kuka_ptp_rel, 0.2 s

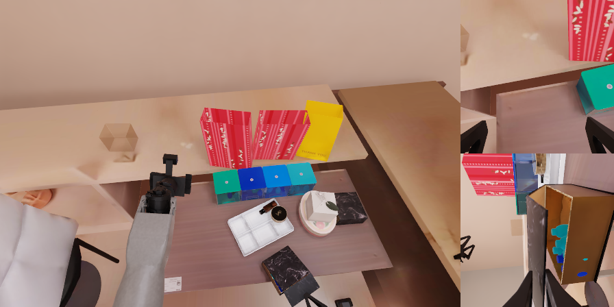R joints 27 -18 17 59 -88 -10 54, 242 -200 96, 86 49 -15, -13 -7 -99, 12. L joints -6 8 0 -101 0 45 1, 585 277 366, 76 6 -64, -3 -99 -12, 89. Torso joints -63. Base. Camera 162 57 1070, 60 2 -80, 1 -100 -2

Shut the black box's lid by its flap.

R: PTP_REL {A1 -2.43, A2 0.87, A3 0.78, A4 -5.45, A5 0.66, A6 0.13, A7 3.99}
R: GRIP(15.4)
